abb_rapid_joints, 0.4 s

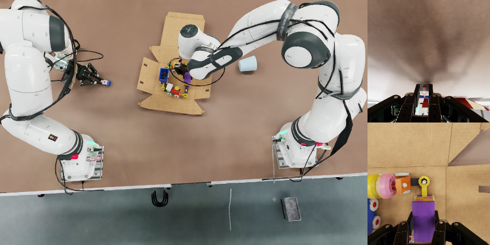R joints 40 31 15 -114 -11 144 74, 347 -25 49, -1 1 -100, -20 -98 -1, 38. L joints -30 37 41 -135 -69 100 -8, 369 450 19, -21 -77 -61, 96 -26 1, 19. Camera -255 16 1139, 31 0 -95, -6 -100 -1
T_ROB_R: MoveAbsJ [39.7,30.7,15.2,-114.2,-10.6,143.7,73.7], vmax, fine, tool0;
T_ROB_R: g_MoveTo 37.9;
T_ROB_L: MoveAbsJ [-29.5,36.7,40.9,-135.1,-68.8,100.4,-7.6], vmax, fine, tool0;
T_ROB_L: g_MoveTo 18.9;

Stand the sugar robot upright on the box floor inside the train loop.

T_ROB_R: MoveAbsJ [39.8,30.7,15.1,-114.2,-10.6,143.9,73.7], vmax, fine, tool0;
T_ROB_R: g_MoveTo 52.4;
T_ROB_L: MoveAbsJ [-30.1,35.4,41.6,-135.7,-67.9,100.6,-8.5], vmax, fine, tool0;
T_ROB_L: g_MoveTo 17.8;
